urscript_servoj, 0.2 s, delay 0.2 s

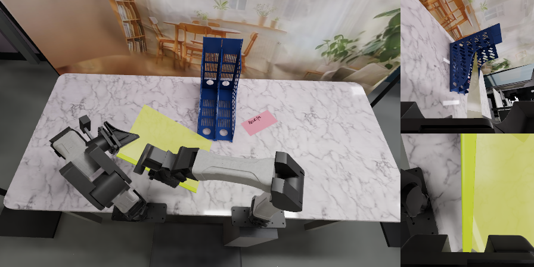R joints 76 89 71 -45 6 1, 96 99 124, 20 40 -89, 95 -30 8, 12. L joints 51 82 51 -76 76 40, 218 240 181, 71 -67 -22, -10 -41 91, 46. Camera -150 -1 894, 49 1 -87, 4 -100 1
servoj([1.3219, 1.5620, 1.2367, -0.7937, 0.0965, 0.0215]) # right
rq_move(214) # right
servoj([0.8882, 1.4398, 0.8876, -1.3228, 1.3351, 0.6905]) # left
rq_move(95) # left

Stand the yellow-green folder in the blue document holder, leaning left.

servoj([1.3234, 1.5960, 1.2384, -0.8089, 0.1009, 0.0218]) # right
rq_move(255) # right
rq_move(97) # left
